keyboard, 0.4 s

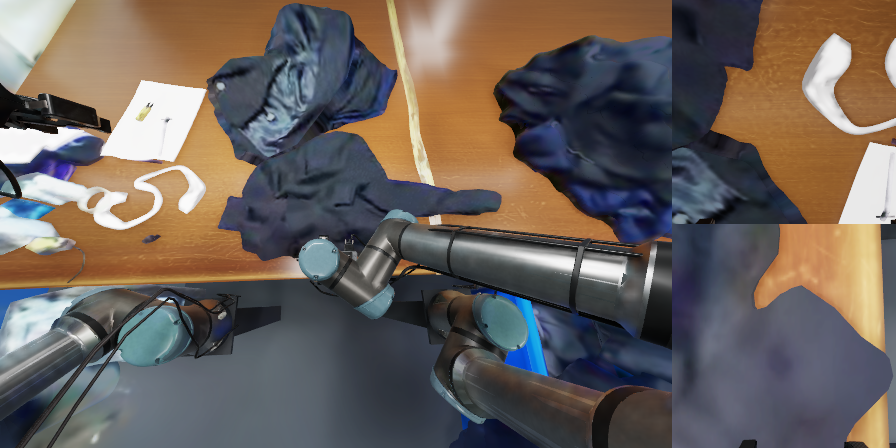R -18 697 131, 0 98 18, -2 18 -98, 48. L -446 322 297, 0 88 48, -100 2 -4, 88. Camera 744, 3 94 34, 100 -3 0

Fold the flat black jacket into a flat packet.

R> d1 f4 s1 x1
